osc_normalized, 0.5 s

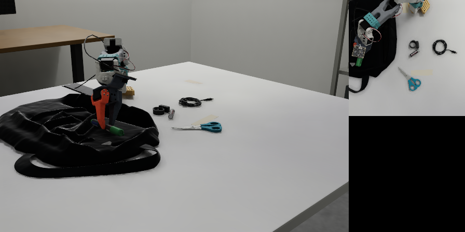R 265 -248 48, 44 -37 -82, 7 92 -38, 14. Camera 1028 -753 393, -68 65 -34, 69 72 0

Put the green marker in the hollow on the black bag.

[0.002, -0.002, 0.004, 0.018, 0.021, 0.002, 0.41]
